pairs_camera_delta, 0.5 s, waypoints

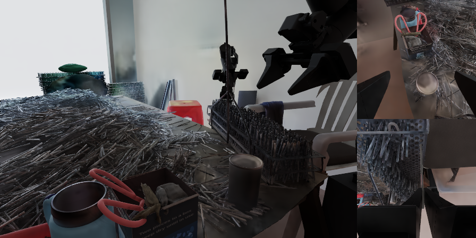R 286 -178 1100, 10 87 -48, 99 -5 12, 1. L 194 -64 417, -72 69 -2, -27 -26 93, 86. Camera 332, 0 -96 -27

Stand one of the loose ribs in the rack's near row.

R: position x=-1 y=+15 z=-50 rotation rx=+0.7 ry=-0.9 rz=+0.1 grip=-1 | L: position x=+0 y=+0 z=+0 rotation rx=+0.0 ry=-0.1 rz=+0.0
